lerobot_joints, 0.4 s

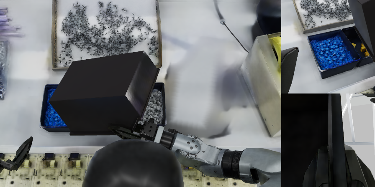R joints -69 -45 94 -3 -105 38 -7, 256 74 207, 28 96 3, -93 26 25, 8. L joints -7 24 65 -37 -4 58 -81, 221 292 218, 91 -32 -28, -32 -95 5, 82. Camera 0 -2 882, 45 3 -89, 5 -100 -1
{"right_j1.pos": -69.1, "right_j2.pos": -44.5, "right_j3.pos": 94.1, "right_j4.pos": -3.5, "right_j5.pos": -105.0, "right_j6.pos": 38.1, "right_j7.pos": -7.0, "right_grip.pos": 10, "left_j1.pos": -6.7, "left_j2.pos": 24.0, "left_j3.pos": 65.4, "left_j4.pos": -36.7, "left_j5.pos": -3.7, "left_j6.pos": 58.0, "left_j7.pos": -81.2, "left_grip.pos": 100}

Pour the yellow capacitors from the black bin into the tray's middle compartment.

{"right_j1.pos": -86.7, "right_j2.pos": -42.0, "right_j3.pos": 93.9, "right_j4.pos": -18.3, "right_j5.pos": -84.8, "right_j6.pos": 24.6, "right_j7.pos": 18.4, "right_grip.pos": 0, "left_j1.pos": -6.7, "left_j2.pos": 24.0, "left_j3.pos": 65.4, "left_j4.pos": -36.7, "left_j5.pos": -3.7, "left_j6.pos": 58.0, "left_j7.pos": -81.2, "left_grip.pos": 100}
